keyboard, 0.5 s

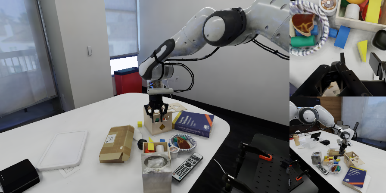R 55 477 830, 3 93 -38, -99 -3 -16, 46. Camera 616, -1 37 93, 100 3 0

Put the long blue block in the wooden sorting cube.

> d5 f33 s16 k2 e11 l2
